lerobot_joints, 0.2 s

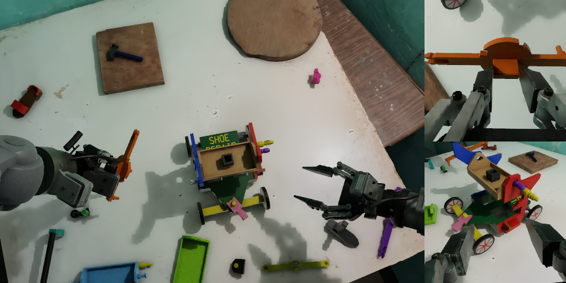R joints -2 15 -58 123 52 -4 -17, 377 -30 157, 30 84 -46, 95 -28 10, 59. L joints 87 49 -10 -114 -25 -20 8, 394 362 121, 30 -27 -92, -86 34 -38, 28. Camera 183 140 922, 33 2 -94, 6 -100 0
{"right_j1.pos": -2.2, "right_j2.pos": 14.7, "right_j3.pos": -58.0, "right_j4.pos": 122.9, "right_j5.pos": 52.1, "right_j6.pos": -3.8, "right_j7.pos": -16.8, "right_grip.pos": 67, "left_j1.pos": 86.7, "left_j2.pos": 48.9, "left_j3.pos": -10.2, "left_j4.pos": -114.1, "left_j5.pos": -25.3, "left_j6.pos": -19.6, "left_j7.pos": 7.9, "left_grip.pos": 32}

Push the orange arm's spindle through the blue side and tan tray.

{"right_j1.pos": -2.2, "right_j2.pos": 14.7, "right_j3.pos": -58.0, "right_j4.pos": 122.9, "right_j5.pos": 52.1, "right_j6.pos": -3.8, "right_j7.pos": -16.8, "right_grip.pos": 67, "left_j1.pos": 86.7, "left_j2.pos": 47.1, "left_j3.pos": -11.2, "left_j4.pos": -112.9, "left_j5.pos": -34.2, "left_j6.pos": -22.0, "left_j7.pos": 11.8, "left_grip.pos": 0}
